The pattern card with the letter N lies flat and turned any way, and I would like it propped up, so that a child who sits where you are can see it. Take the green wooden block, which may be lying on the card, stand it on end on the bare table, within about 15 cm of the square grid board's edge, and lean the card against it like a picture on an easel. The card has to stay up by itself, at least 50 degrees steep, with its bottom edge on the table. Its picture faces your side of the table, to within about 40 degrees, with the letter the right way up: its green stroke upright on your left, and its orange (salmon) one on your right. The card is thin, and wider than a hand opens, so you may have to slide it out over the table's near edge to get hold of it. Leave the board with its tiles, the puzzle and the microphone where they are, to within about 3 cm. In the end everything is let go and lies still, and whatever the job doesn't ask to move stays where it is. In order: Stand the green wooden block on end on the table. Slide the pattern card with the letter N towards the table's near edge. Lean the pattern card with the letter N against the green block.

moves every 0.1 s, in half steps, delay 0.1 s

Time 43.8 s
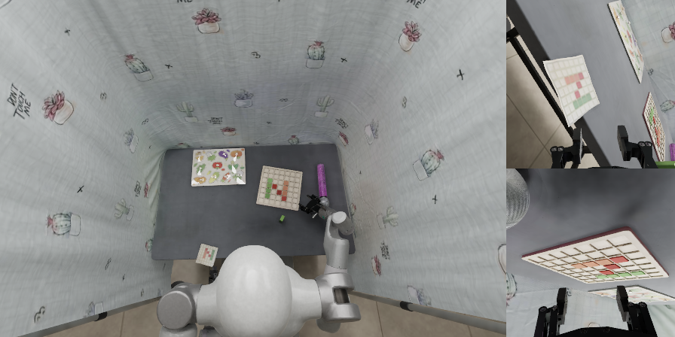C568 R560803334460575553429512431052e571772223 L451813256488535593534414537039e443719163

L501506494503482490500e486518505
L503504498504490495500
L500502497504490495500
L499502498502492496500
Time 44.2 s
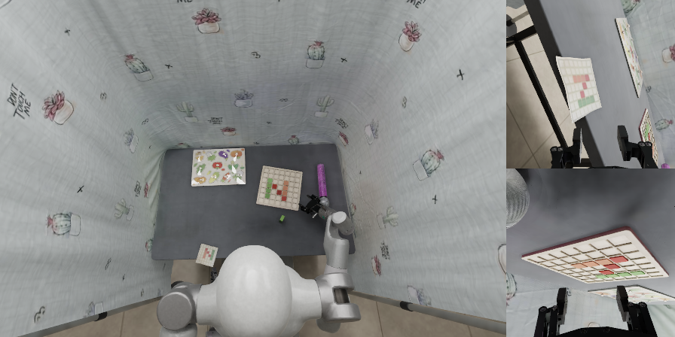C568 R560803334460574553429512431052e571772223 L451814255481534592525411538039e443722164

Le485506503
Le482506503
hold
hold
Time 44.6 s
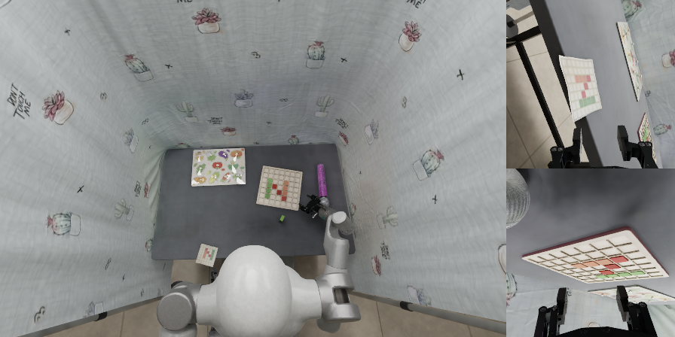C568 R560803334460574553429512431052e571772223 L452814255480534592524411538039e443723164

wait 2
L497510502510498493500
L495522504522494486500
L495530506529494482500
L494534509530494480500e505574534
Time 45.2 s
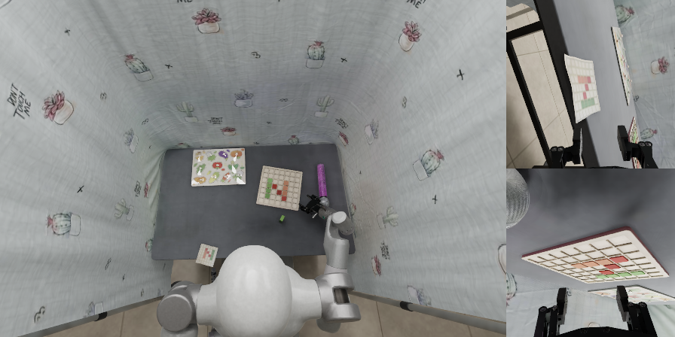C568 R560803334460574553429512431052e571772223 L451817255480523595514404526039e445730167

L494532512529494482500e500574537
L500530517527498483500
L496524525518500487500
L494518532510500493500
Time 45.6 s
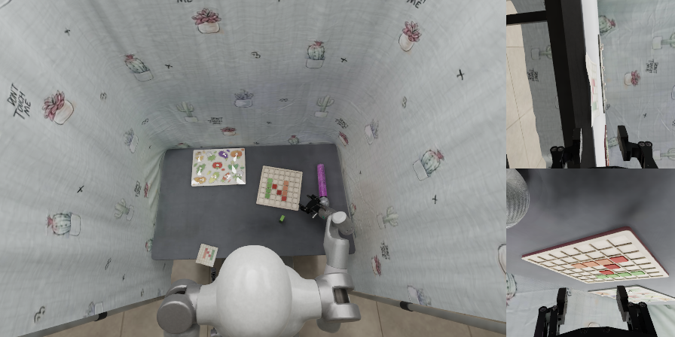C568 R560803334460575553429512431052e571772223 L450823258479508597501400508039e446743174

L494506522508500497500
L496502518
L496502518
L496502518
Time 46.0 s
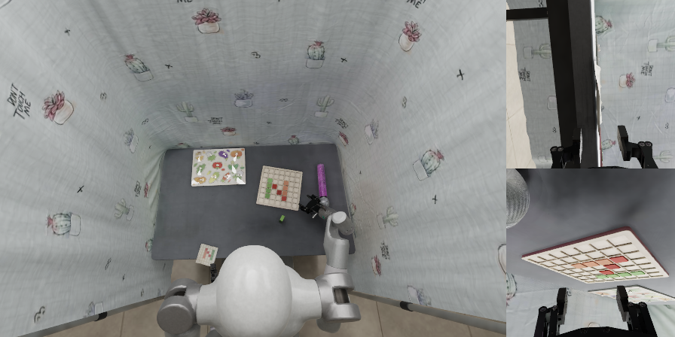C568 R560803334460575553429512431052e571772223 L449824262479505598499400505039e446747176

L496500515
L495500514
L497500510
L497500510
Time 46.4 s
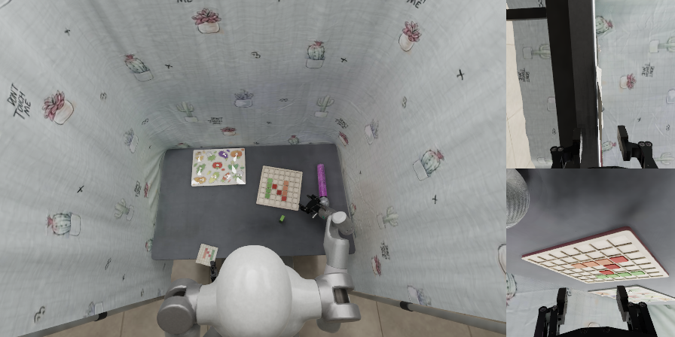C568 R560803334460575553429512431052e571772223 L449824265479505598499400505039e446748177

L497500512
L497500512
L498500507500500500492
L498500504500500500492
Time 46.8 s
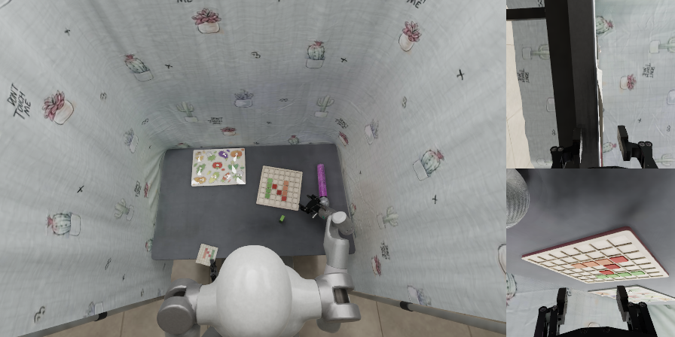C568 R560803334460575553429512431052e571772223 L448824266479505598499400505036e445748178

L498498501500500500484
L498498501500500500484
L498500501498500501484
L500502500498500501487
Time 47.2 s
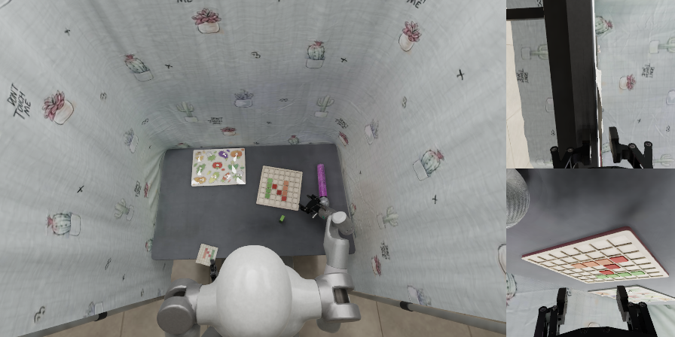C568 R560803334460575553429512431052e571772223 L448824267479505598499400505015e445748178

L500500500500500500490
L500500500500500500493
hold
hold
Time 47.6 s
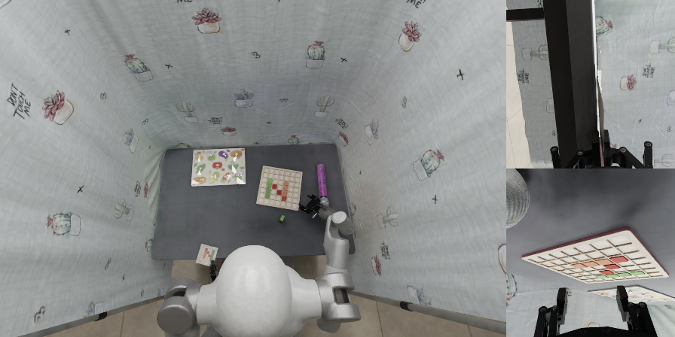C568 R560803334460575553429512431052e571772223 L448824267479505598500400505001e445747177

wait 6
L502476499
L504450499
L512436506
L516434515
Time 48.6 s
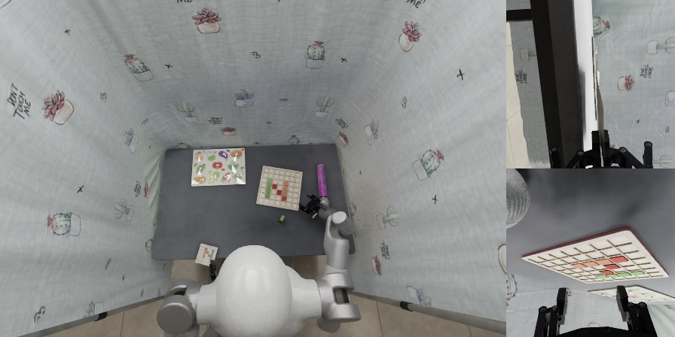C568 R560803334460575553429512431052e571772223 L449817268479506598500400506001e444743174

L523444525498508507500
L531458529494514512500
L536472526493518515500
L543480521491522519500
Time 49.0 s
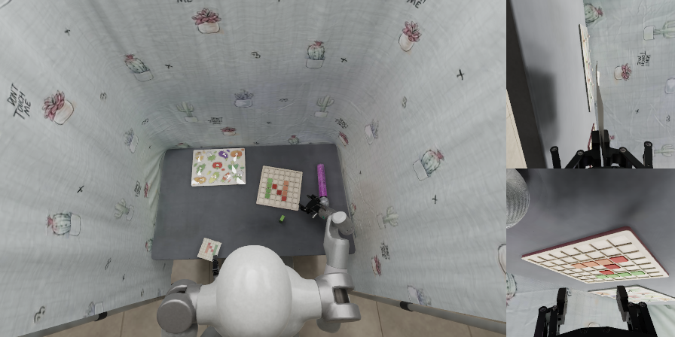C568 R560803334460575553429512431052e571772223 L455809273487509599508401511001e439738171

L543484518491524521500
L543486518491524521500
L541486519494526522500
L541484519494526522500
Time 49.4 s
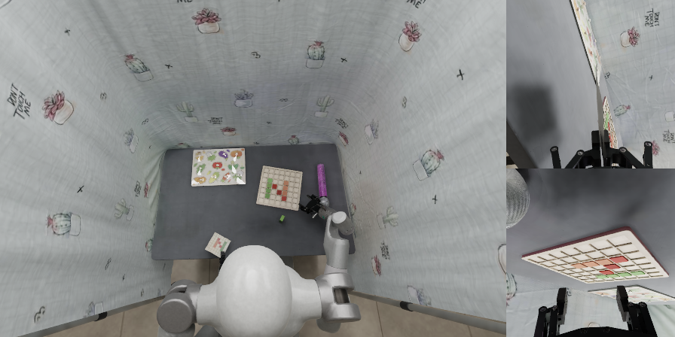C568 R560803334460575553429512431052e571772223 L464807277503517599527405515001e432736171

L541486519494526522500
L544484520497528522500
L544484520497528522500
L544484520498528521500
